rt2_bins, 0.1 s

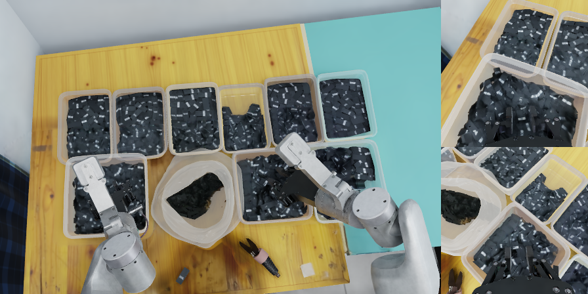R 433 -189 115, 50 44 -75, 66 -75 0, 21. L 469 155 67, 66 24 -72, 34 -94 0, 25. Camera 241 -43 1020, 29 -4 -96, -15 -99 0

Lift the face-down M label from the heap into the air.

0 128 128 128 128 128 128 178 128 128 126 128 128 129 152
